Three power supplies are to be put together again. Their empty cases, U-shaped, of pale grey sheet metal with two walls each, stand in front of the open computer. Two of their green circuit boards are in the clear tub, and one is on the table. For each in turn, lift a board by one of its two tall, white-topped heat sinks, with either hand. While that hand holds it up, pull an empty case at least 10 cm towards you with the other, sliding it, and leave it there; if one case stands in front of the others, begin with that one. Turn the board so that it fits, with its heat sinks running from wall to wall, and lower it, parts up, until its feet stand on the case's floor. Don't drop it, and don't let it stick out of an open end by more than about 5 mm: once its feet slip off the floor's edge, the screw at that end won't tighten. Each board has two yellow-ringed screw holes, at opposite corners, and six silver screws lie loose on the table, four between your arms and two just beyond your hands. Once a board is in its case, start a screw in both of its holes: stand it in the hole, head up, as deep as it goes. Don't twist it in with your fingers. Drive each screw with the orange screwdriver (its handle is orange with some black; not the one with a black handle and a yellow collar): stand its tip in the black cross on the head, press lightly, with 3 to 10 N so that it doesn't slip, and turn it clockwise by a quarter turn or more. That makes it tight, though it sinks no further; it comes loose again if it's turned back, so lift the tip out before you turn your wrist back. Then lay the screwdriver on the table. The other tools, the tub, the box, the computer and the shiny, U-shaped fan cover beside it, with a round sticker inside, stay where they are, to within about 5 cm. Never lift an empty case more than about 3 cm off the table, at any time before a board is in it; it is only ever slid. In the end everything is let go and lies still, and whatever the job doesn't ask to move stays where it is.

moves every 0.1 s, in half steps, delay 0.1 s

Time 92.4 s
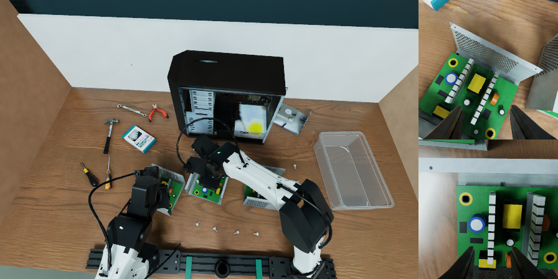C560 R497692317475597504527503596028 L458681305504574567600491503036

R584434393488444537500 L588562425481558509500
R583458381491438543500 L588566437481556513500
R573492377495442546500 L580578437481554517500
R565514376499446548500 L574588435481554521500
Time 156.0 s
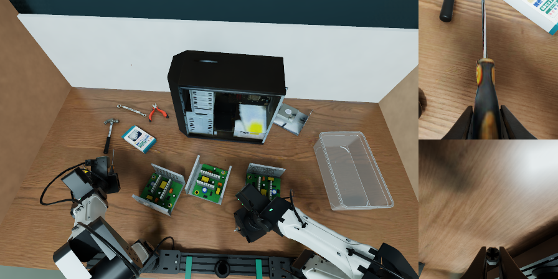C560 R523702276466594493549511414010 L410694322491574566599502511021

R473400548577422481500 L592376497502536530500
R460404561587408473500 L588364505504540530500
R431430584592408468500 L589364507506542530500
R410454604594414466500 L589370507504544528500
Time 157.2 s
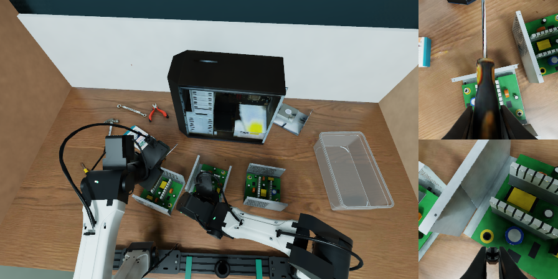C560 R488700310481570569597504523010 L458657316520584550581514443021

R483524521529496480500 L511464509510510507500
R490528509519500487500 L504472508508506508500
R494514502514500491500 L500478506508504506500
R500506502510500493500 L500478508508502506500
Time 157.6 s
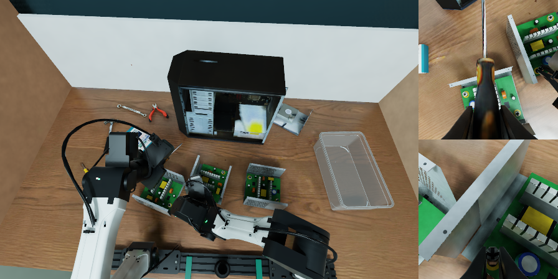C560 R485705313483564575597496525010 L459655316521584550579515441021

R502500502508500494500 L500478508508502506500
R504500500508500494500 L500478508508502506500
R504502500506502494500 L498482506506502504500
R504502500506502494500 L498490504504502504500
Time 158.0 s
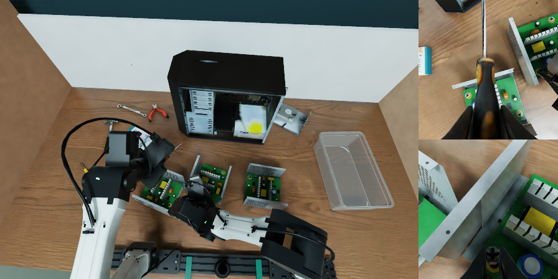C560 R485704313483563575597496525010 L460653317520583551579517441021

R504502500506500496500 L500494502
hold
hold
hold
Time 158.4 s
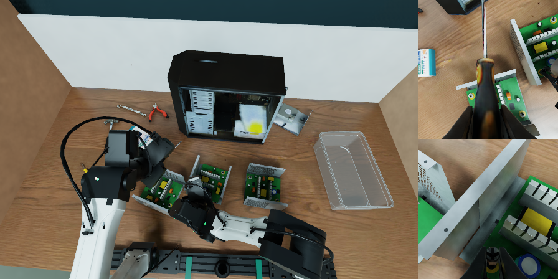C560 R485704313485562577597493525010 L459653317519583552578519441021

hold
hold
hold
R500510500498502500500
R500516500
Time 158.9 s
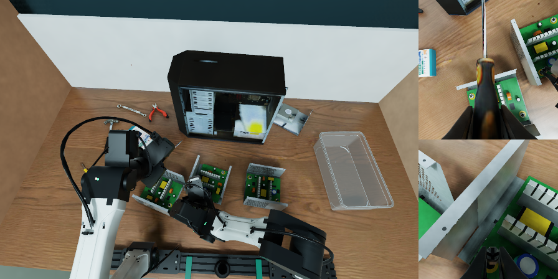C560 R486705313485562577597493525010 L459653317519583552578519441021

R502522500498502498500
R500520500
R500516500498504500500
R500514500
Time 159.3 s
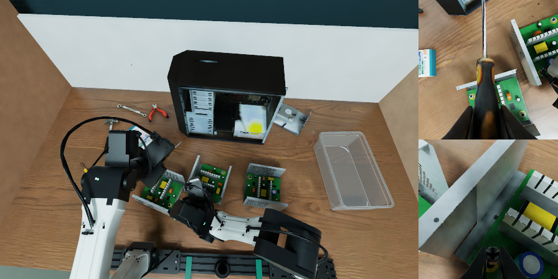C560 R486708313486563577596491525010 L459653317519583552578519441021

R500506502
hold
R498496502
R498496502
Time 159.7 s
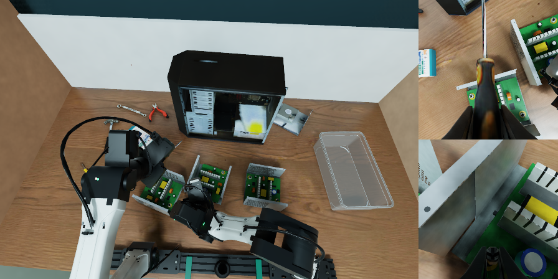C560 R486710313487563576596490525010 L459653317519583552578519441021

R498496502
R498496502
R498498502
R498496502
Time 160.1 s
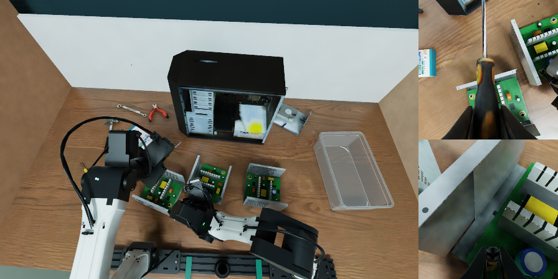C560 R486709313487563576597491524010 L459653317519583552578519441021

R498498502
R496498502
R496496502
R496496502
R496496502
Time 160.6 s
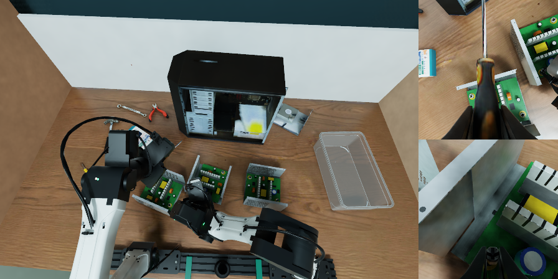C560 R486710312487563576597491523010 L459653317519583552578519441021

R496496502
R496496502
R496498502
hold
hold
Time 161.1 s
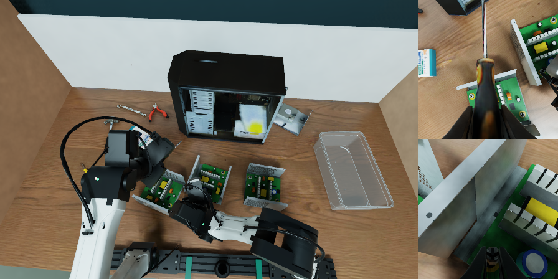C560 R486709313487563577597492523010 L459653317519583552578519441021

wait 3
R502506500
R502512500
R502516498498502498500
R502518498
R500512500
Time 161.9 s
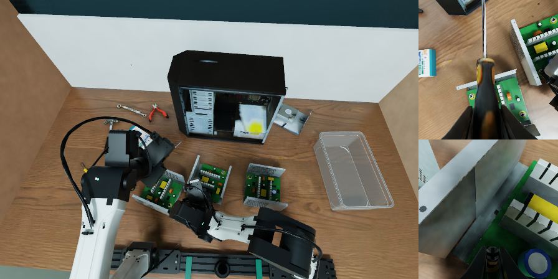C560 R486711313488564576597491523010 L459653317519583552578519441021

R500506500
hold
hold
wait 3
R502502498500500500514
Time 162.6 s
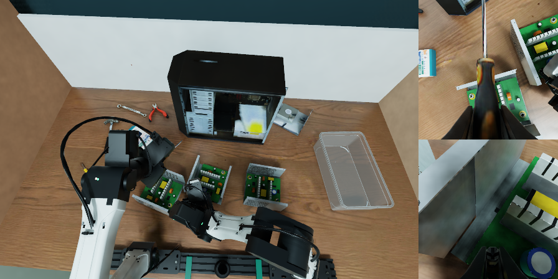C560 R486712313488564576597491523010 L459653317519583552578519441021

R502502498500500500506
hold
hold
hold
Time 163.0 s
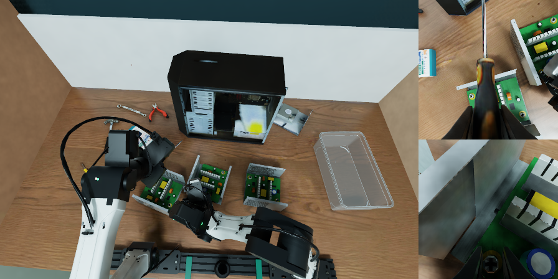C560 R486712313488563576597491522016 L459653317519583552578519441021

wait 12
R500476498500498500500
R498450498500496502500
R498440496492488502500
R492432496486480505500
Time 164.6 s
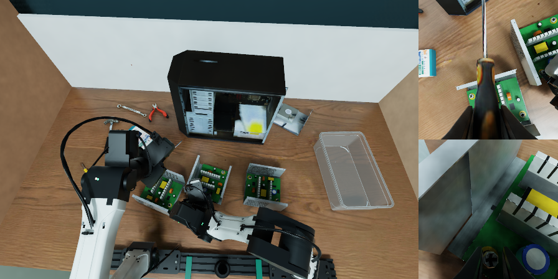C560 R487710312489566574597489524016 L459653317519583552578519441021

R501426484476464503500
R512428473468450500500
R522408463464432506500
R521392457463420514500
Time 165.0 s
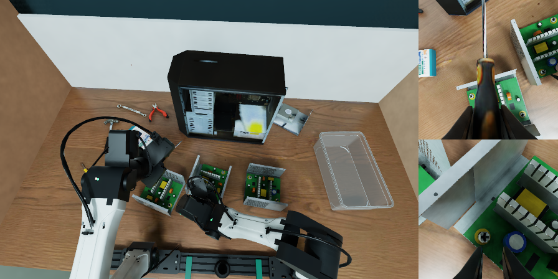C560 R491701307477577559590494543016 L459653317519583552578519441021

R527384452469412526500
R531384448476410533500
R542398439488410541500
R546406435497410550500
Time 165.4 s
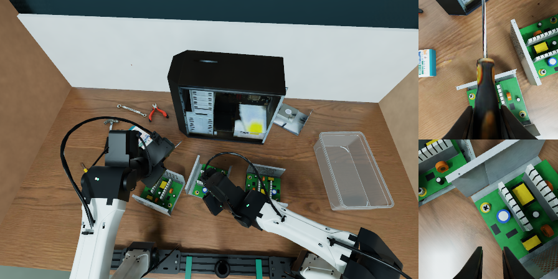C560 R501685303451580534570513571016 L459653317519583552578519441021

R552412433513416557500
R556414433526420563500
R552416433540426566500
R546414439550432569500
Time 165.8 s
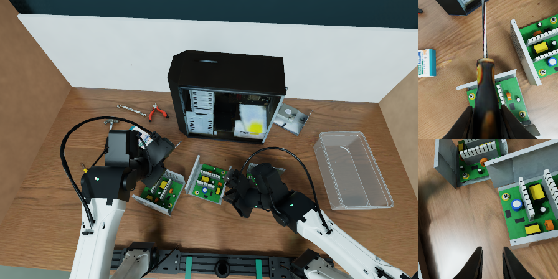C560 R514676297423561519540523589016 L459653317519583552578519441021

R533418444556438563500 L519504491498516500500
R523424451557444557500 L541506482494528498500
R506454468545456543500 L568516466486550503500
R495486478530464530500 L584522457482566507500
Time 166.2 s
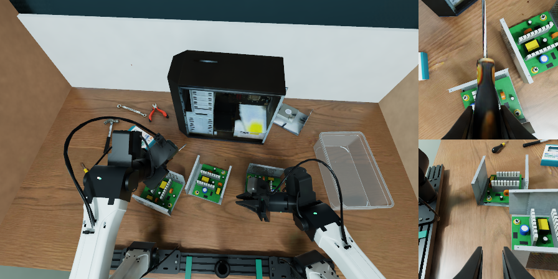C560 R520669293407534512515507599016 L465654314526586545571515431021

R487504487515474517500 L595534444483578511500
R486510495507482510500 L600544434485582513500
R492498496506490508500 L590548431485580513500
R496492494504492506500 L578554429483574513500
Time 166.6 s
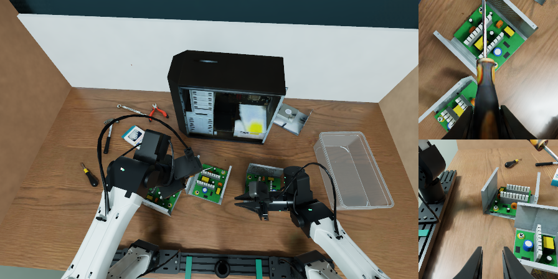C560 R518672292404529506507503600016 L482659304535591522534510406021

R498488492504494506500 L556554437483562513500
R496486494504494506500 L542550439481552511500
R498486494504494506500 L525542450483538509500
R498486494504494504500 L516536461485526509500
